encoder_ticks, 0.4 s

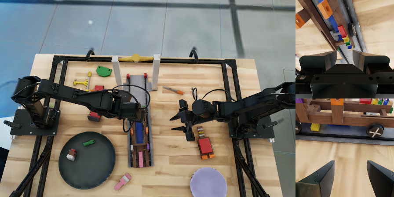R joints -2 75 16 25 -7 -9, -9 -133 72, -9 82 -56, 99 13 2, 39. L joints 2 102 77 -48 -20 -75, 25 67 123, 30 -29 -91, 31 93 -20, 30. Camera -307 -1 1037, 40 -1 -92, 1 -100 2
2023,2904,2229,2338,1972,1951,39,2074,3209,2926,1502,1825,1197,30

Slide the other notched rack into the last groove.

1982,2819,2243,2164,1940,1909,35,2075,3109,2766,1665,1823,1330,38
